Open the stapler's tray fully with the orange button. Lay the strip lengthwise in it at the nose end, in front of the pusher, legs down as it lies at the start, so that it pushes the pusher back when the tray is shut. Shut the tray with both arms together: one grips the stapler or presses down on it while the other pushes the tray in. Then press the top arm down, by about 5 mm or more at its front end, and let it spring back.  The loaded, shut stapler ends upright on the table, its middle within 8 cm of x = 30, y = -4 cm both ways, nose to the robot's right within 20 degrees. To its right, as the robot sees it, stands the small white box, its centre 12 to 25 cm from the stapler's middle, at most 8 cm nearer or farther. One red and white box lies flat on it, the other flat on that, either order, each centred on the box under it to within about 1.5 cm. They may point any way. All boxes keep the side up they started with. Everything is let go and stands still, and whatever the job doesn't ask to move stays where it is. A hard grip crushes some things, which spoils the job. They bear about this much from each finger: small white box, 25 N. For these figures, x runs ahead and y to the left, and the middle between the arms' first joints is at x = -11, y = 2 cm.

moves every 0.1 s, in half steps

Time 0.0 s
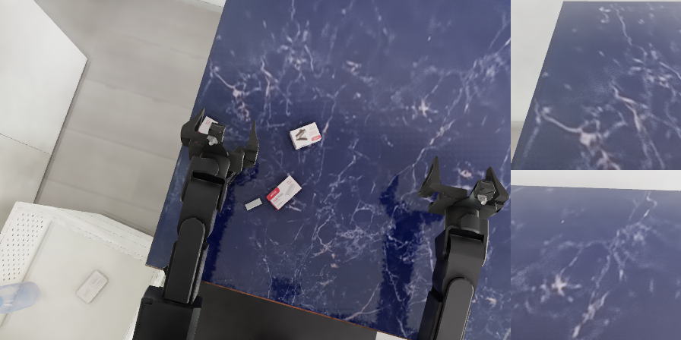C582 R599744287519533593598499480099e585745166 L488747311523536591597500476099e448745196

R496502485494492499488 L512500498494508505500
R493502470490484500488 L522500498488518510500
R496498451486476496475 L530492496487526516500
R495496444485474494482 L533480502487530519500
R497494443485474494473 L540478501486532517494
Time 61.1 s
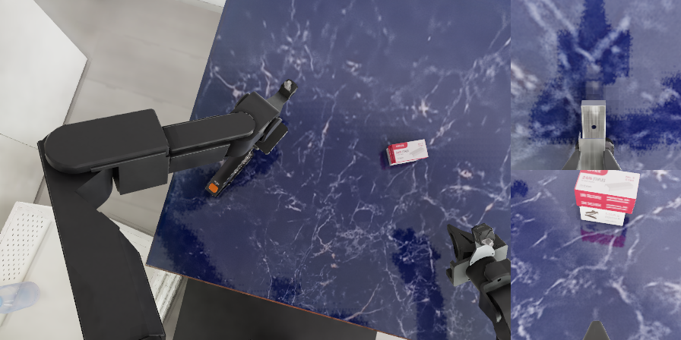C582 R592748257471565570593501538000e617726147 L502764304501600501576500436011e437682281

L505510493
L505508493
L506508492
L506508492
L505508493
L500504497
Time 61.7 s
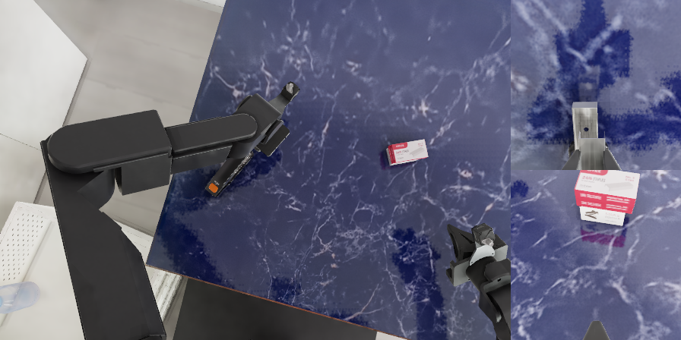C582 R592748257471565570593501538000e617726147 L503765303501600500576500435011e437682281

hold
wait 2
L496506501500498500500
L492512499
L489516496500496500500
L489512496
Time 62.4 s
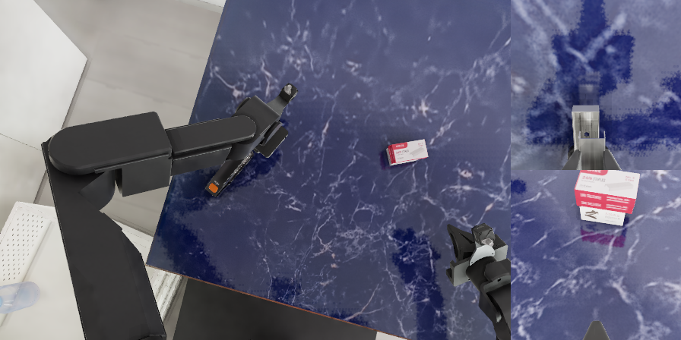C582 R592748257471565570593501538000e617726147 L502767303501600500577500436011e437683280

L492510499
L494512502
L493510504
L494508499
L497504500
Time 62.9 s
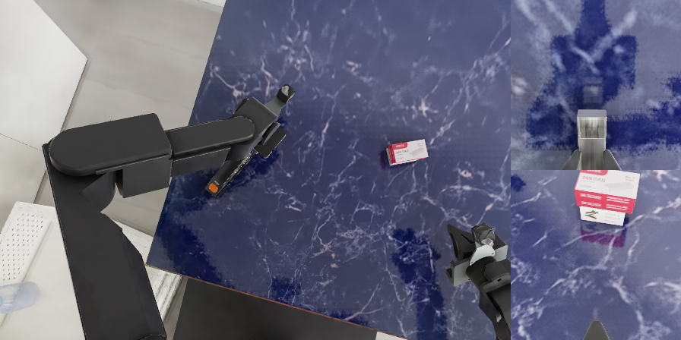C582 R592748257471565570593501538000e617726147 L501769303501600500577500437011e437684280

hold
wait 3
L499500498500500500514
L500500500500500500512
L500500500500500500508
hold
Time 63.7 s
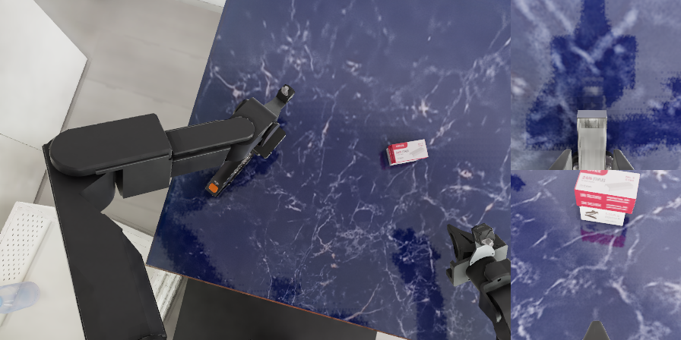C582 R592748257471565570593501538000e617726147 L501769303501600500577500437021e437684280

hold
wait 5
L503470503
L505440506
L496418493502500496500
L479404484508500494500
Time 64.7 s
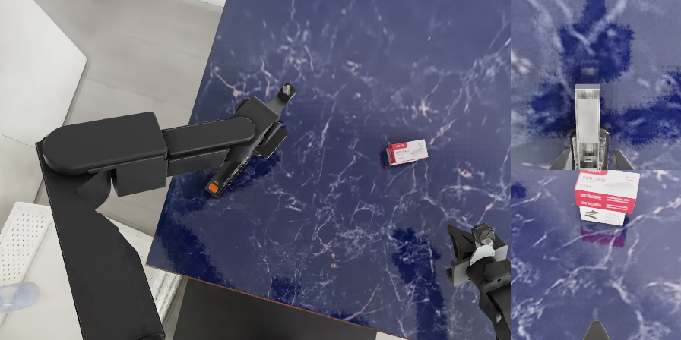C582 R592748257471565570593501538000e617726147 L501763302499600500577501437021e436682280

L467432470516500484511
L472460463525502477511
L470472455528502474515
L465486436524504475510
L458486431522504476514
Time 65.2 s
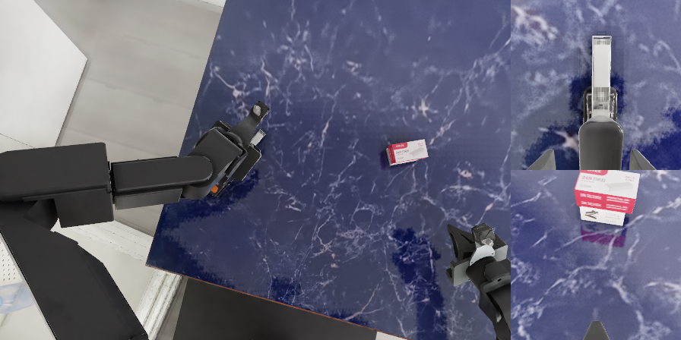C582 R592748257471565570593501538000e617726147 L492754294518595524578501437041e415679269

L455482433524502475510
L472486453514500486506e445506447
L469490450513500487510e448504444
L476482455524502475509
L462490454511500488506
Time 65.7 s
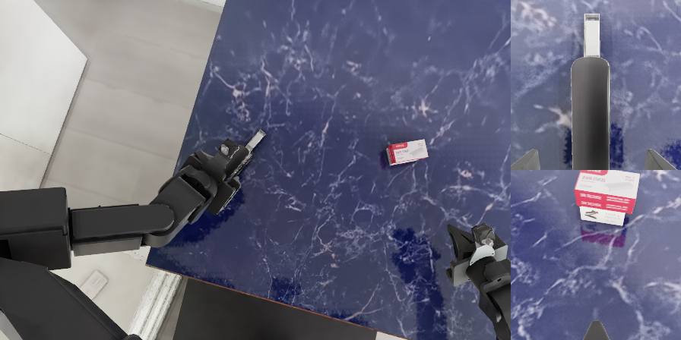C582 R592748257471565570593501538000e617726147 L483752283533585540577500437056e401679255

L458498459512498490510
L482488463525502477509
L458502444519500482512
L451512450512498490508
L476506468509500492505
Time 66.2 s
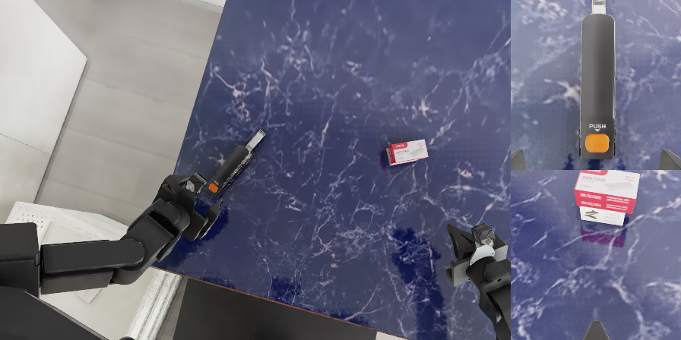C582 R592748257471565570593501538000e617726147 L476752274544571555577500437071e393677245

L490512485
L496518495
L498520501
L500520503
L503518500
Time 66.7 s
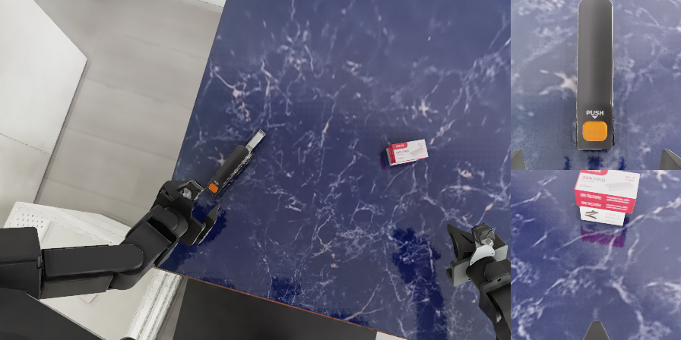C582 R592748257471565570593501538000e617726147 L476755273545570555577500437071e393678244

L503516503
L504516505
L507516505
L505510503
L503506500
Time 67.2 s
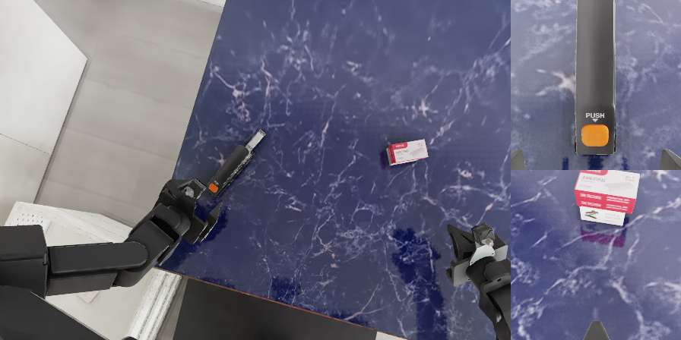C582 R592748257471565570593501538000e617726147 L476758274545570555577500436071e394681245

hold
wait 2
L509520508
L517536514500498500500
L521552522
L518558522
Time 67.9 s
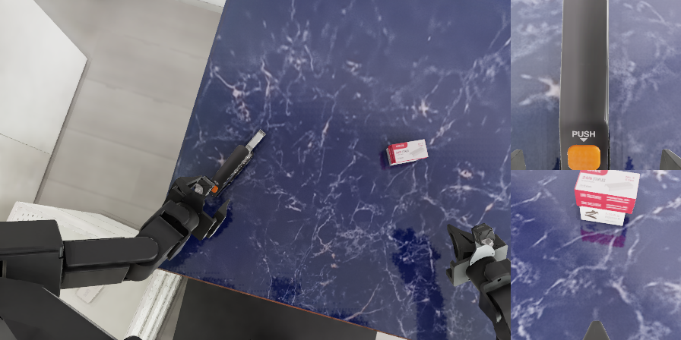C582 R592748257471565570593501538000e617726147 L480765276546569556577500436071e398687247

L508554522
L504546517
L500530513
L500520510
L499510506500498500473
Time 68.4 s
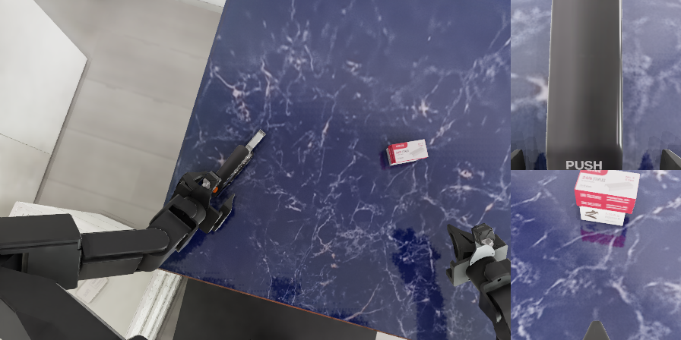C582 R592748257471565570593501538000e617726147 L482773280545570556577501437066e402692249

L500504503499498498473
L498500501497498500484
L498498504
L498498504
L498496504
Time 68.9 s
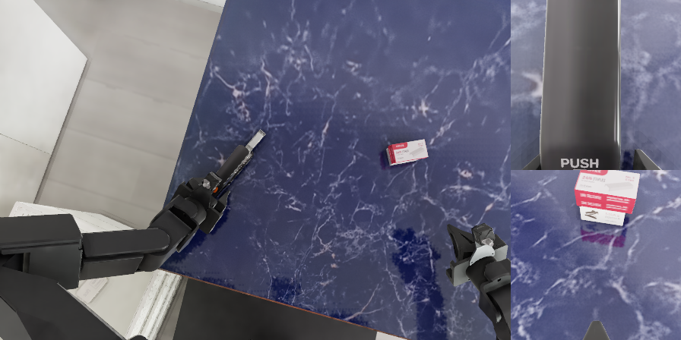C582 R592748257471565570593501538000e617726147 L482774279545570555578500437043e402693249

L500496503502500499460
L499496506502500499460
L498498504500500500469
L498498504501500502469
L498498504501500502469
L509470505
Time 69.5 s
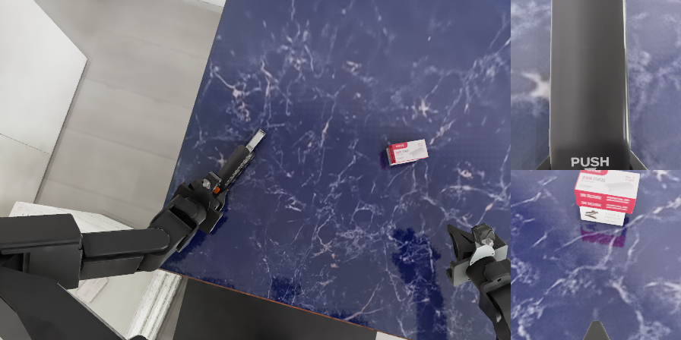C582 R592748257471565570593501538000e617726147 L482774279544571555578500437032e402692249

L521444506
L543448511503514497490e499488508
L562458519505528493490e508490516
L557476525503532497490
L557482531506538498490
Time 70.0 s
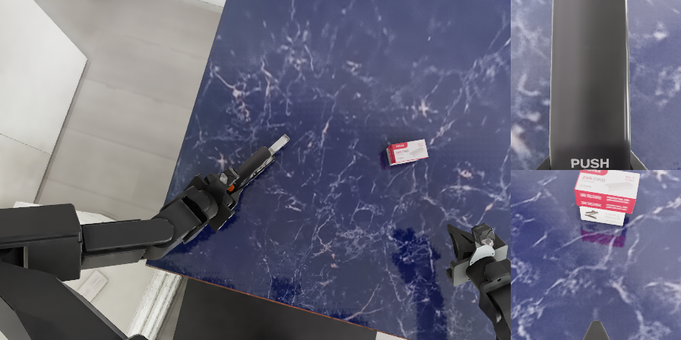C582 R592748257471565570593501538000e617726147 L492767279554572543564498424032e404690253

L556492529506538501490
L553498529504538502490
L563498529503540500490
L568496535506538501490
L570496538506538501490
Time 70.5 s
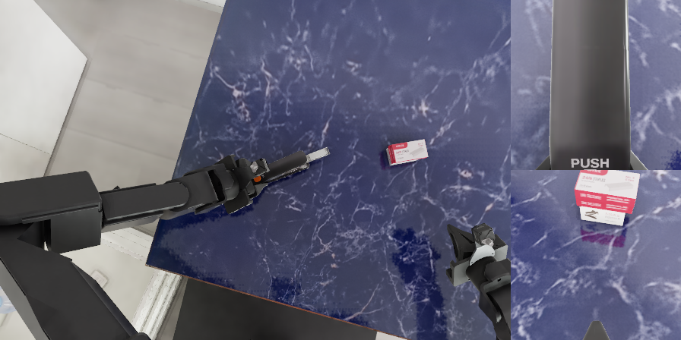C582 R592748257471565570593501538000e617727148 L506767283566572521533497406032e412688262

L571498535506540501490
R485518520 L566500536506538501490e560506544
R471536537500496500500 L562502537506536501490e563506541
R470532536 L542500532506520501490
R473538536500496503500 L534494534506516501490
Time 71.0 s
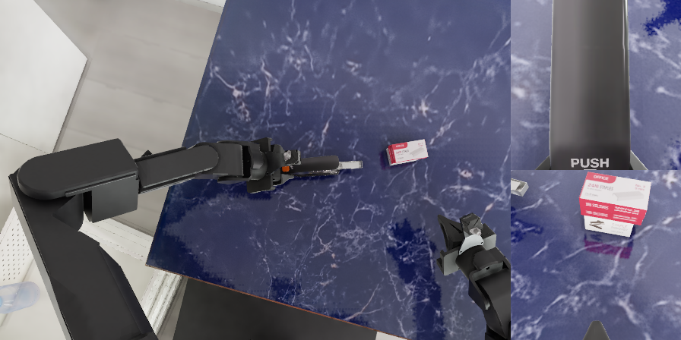C582 R589751262470564571592500539000e616729152 L519768287570572503506498400032e424690271

R472546541498494501500 L531496521503522500490
R458554553498494504500 L539498522506526501490
R473536536 L532496517506516501490
R473538530497496503500 L527498520503518500490
R471542537497494500500 L527502514503524500490
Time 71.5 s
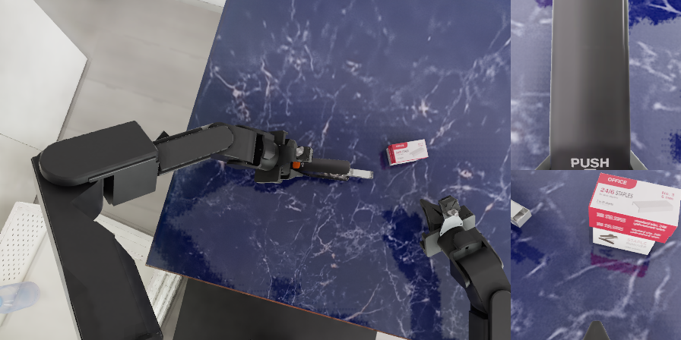C582 R582760271468564569590499543000e612734161 L525769288569572488485498401032e433688277

R467544545 L533502524506522501490
R471538537 L538500523504512499490
R479534528 L529508523
R482530525 L526512515
R485520520 L520508509
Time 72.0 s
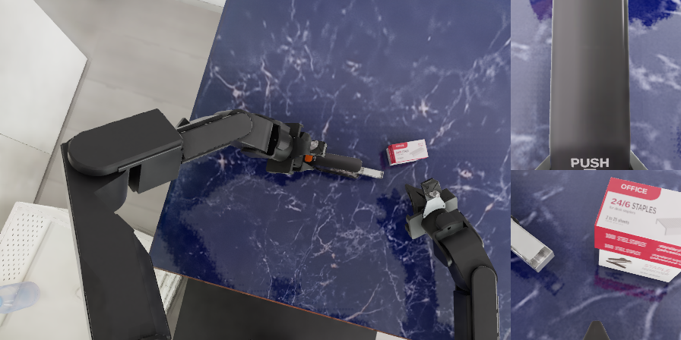C582 R578767279467565569590499544000e609737170 L532771292568572484479499402032e442689280

R486516514 L514510504
R489516512 L508512501
R489514515 L506516498
R489514515 L506516498
R490510513 L507512496
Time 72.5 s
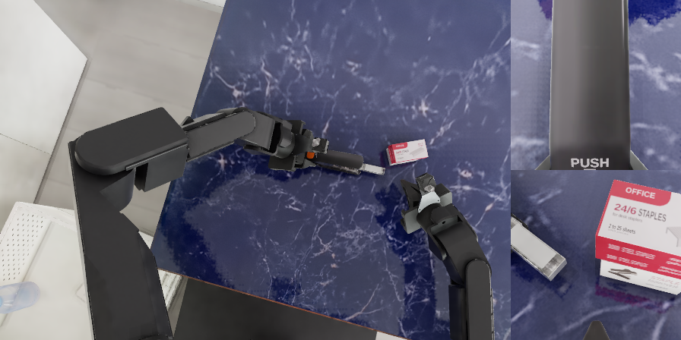C582 R576770281467565569590499544000e608738172 L532772294568572486479500402032e444689281

R489512512 L505512493
R489512512 L506514492
R489510509 L506510495
R492506506 L508506494
R494504505 L506504495
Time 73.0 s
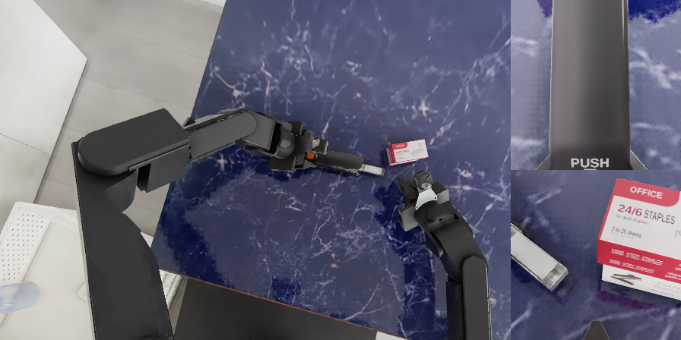C582 R576771282467565568590500544000e607738174 L533774294568572485479500402032e445690281

R494502505 L505504493
R494502505 L505504493
R493502504 L505504496
R495502504 L503502497
hold
hold
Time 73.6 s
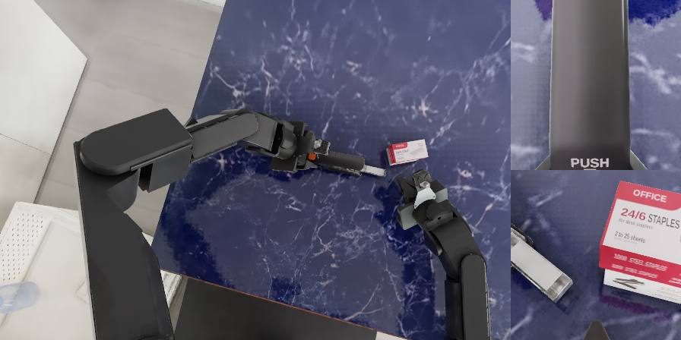C582 R575772283466565568590500544000e606739174 L534774293568572485478501402032e446690281

hold
hold
R487500506
R475500513
R460498515
R457500515
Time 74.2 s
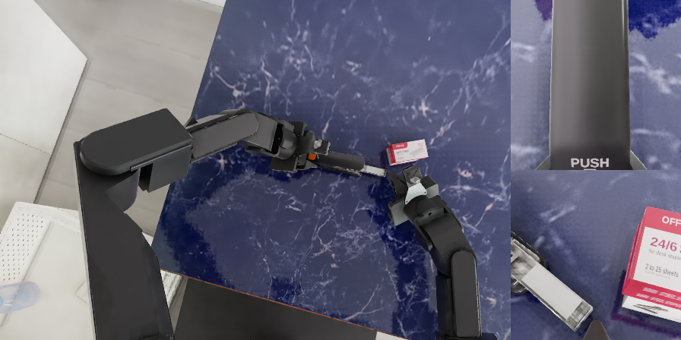C582 R570772285466565569590499545000e603740177 L534774293568572485478501402032e446690281

R456500510
R451500510
R445500509
R444500508
R450500508
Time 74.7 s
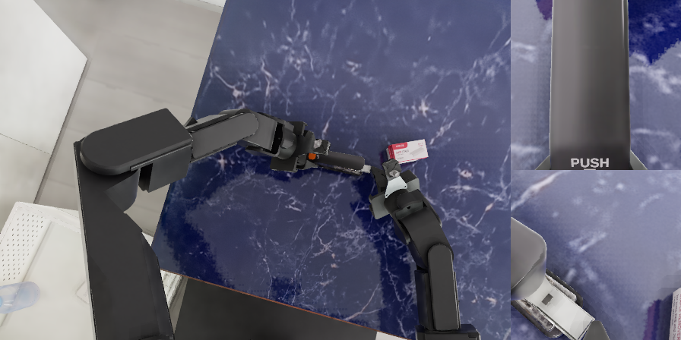C582 R561772288469565569591499543000e597743180 L533774293568572485478501402032e446690281

R445500506
R446500503501494504500
R450500502501494504500 L500502497
R466500500
R469500497 L501502494
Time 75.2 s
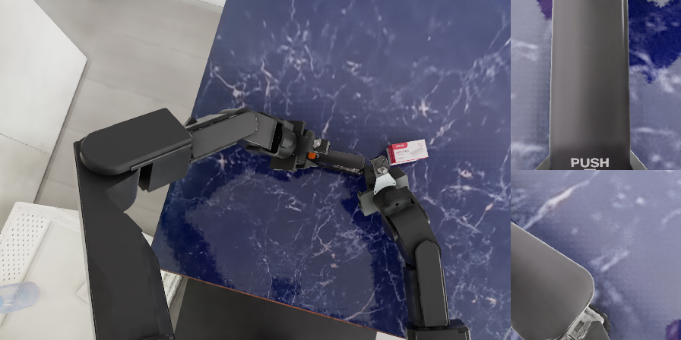C582 R556772290469565570591498542000e594744182 L533774294568572486478501402032e446690281

R484500493498494504500 L501502494
R495500491498494504500 L501500494
R504500489 L501502494
R504502489 L501502494
R511502491 L501502494
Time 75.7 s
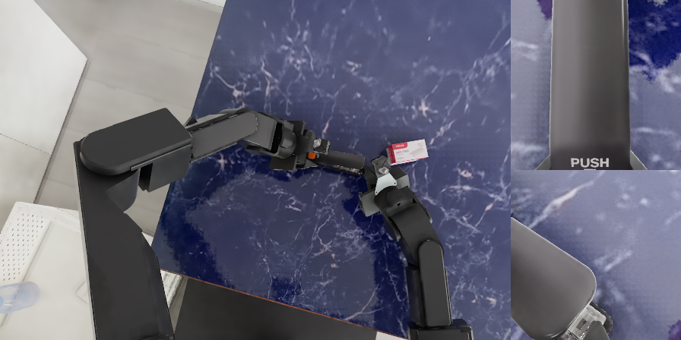C582 R556771289466564569590500545000e595743182 L533774294568572486478501402032e446690281

R514500491 L501502494
R521502491 L499502496
R525502490
R526502491 L499502498
R526500491 L497502497
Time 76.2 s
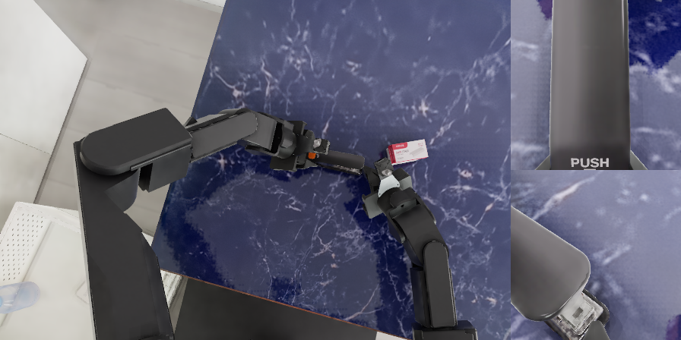C582 R558771289464564568589500546000e596743181 L533774294568572486478501402032e446690281

R522500492
R518500493
R513502494
R513502494
R513500494
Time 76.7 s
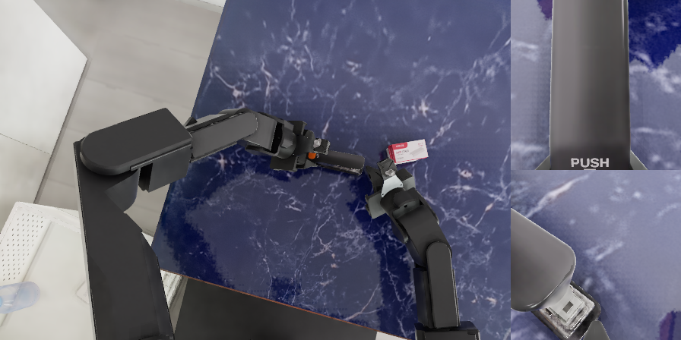C582 R559771288465564568589500546000e597742181 L533774294568572486478501402032e446690281

R511502494
R503502495
hold
hold
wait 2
R500466500497500497500
